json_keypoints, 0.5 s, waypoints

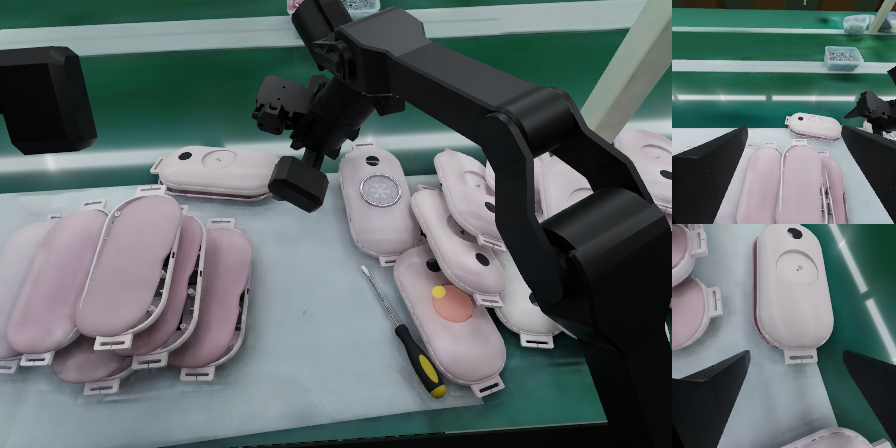R 466 58 36, 9 51 -85, 96 -27 -6, 86. L 355 252 279, 78 -1 -63, 0 -100 2, 86. Camera 72 14 536, 52 -2 -85, -6 -100 -1
{"right": {"points": [455.1, -4.3, 138.7, 415.2, 71.7, 39.6, 517.1, 43.3, 33.3]}, "left": {"points": [261.9, 253.2, 354.4, 355.3, 199.3, 279.9, 354.8, 305.2, 277.9]}}

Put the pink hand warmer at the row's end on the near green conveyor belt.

{"right": {"points": [460.9, 18.2, 106.2, 419.0, 94.8, 8.3, 520.4, 65.4, -0.7]}, "left": {"points": [261.9, 253.3, 354.3, 355.4, 199.4, 279.8, 354.9, 305.3, 277.9]}}
